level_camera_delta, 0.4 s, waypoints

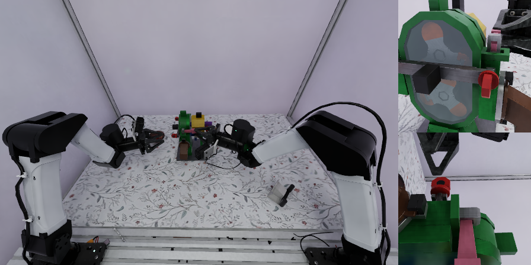R -17 412 463, -90 -1 43, 1 -100 -1, 17. L -177 452 472, 96 0 26, 26 0 -96, 45. Camera 598, -1 67 74, 100 2 0

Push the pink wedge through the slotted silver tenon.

R501498498498502496483 L500500500500500500501
